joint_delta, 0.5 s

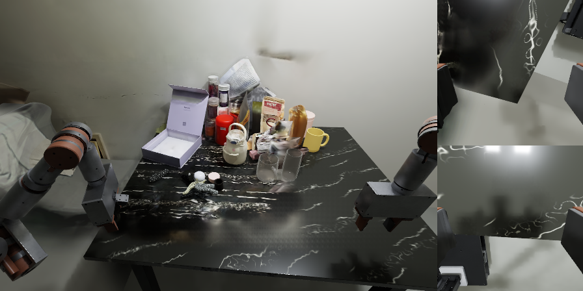R joints -56 38 85 -116 74 129 47, 511 -440 137, 1 2 -100, -2 -100 -3, 72. L joints -131 -71 128 -120 -54 131 -3, 539 311 135, 0 0 -100, -96 -27 0, 72. Torso joints 426. Base. Camera 148 -1 653, 83 0 -56, 0 -100 0

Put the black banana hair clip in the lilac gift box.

B525500477
